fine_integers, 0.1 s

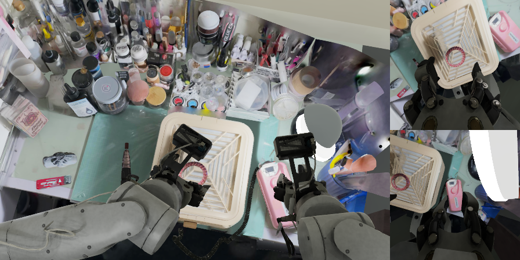R 398 -164 156, 54 15 -83, 28 -96 1, 30. L 375 41 130, 47 -22 -86, -43 -90 0, 80. Camera 197 3 1027, 30 4 -95, 14 -99 0
39794,-16400,15646,-29042,-4127,-8988,3030,37517,4147,12972,28484,-6427,7977,7993

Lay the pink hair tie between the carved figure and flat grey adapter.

39806,-16369,15636,-29047,-4151,-8999,3124,37713,4106,12766,28505,-6382,8011,8062
